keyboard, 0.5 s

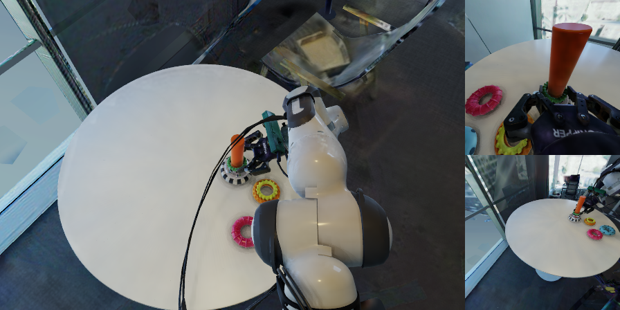R 19 943 532, -85 51 -13, -14 2 99, 63. Camera 1013, 0 86 51, 100 0 0

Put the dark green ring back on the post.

> f1 x13
